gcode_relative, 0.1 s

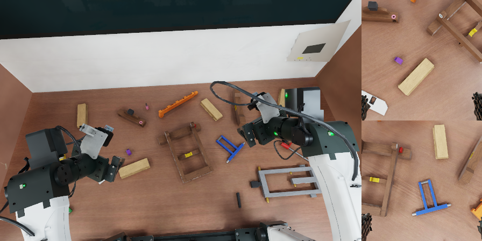R 327 -202 321, 54 25 -80, 43 -90 2, 91. L 261 251 308, 51 -29 -81, -47 -88 2, 91. Camera 57 43 865, 48 -3 -88, -7 -100 -1

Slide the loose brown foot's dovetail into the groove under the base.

T1 G91 G1 X-0.2 Y18.8 Z-3.6 A-0.4 B0.8 C5.9 S91.2
T2 G91 G1 X-10.9 Y-15.3 Z-4.9 A0.2 B0.2 C-8.7 S91.2
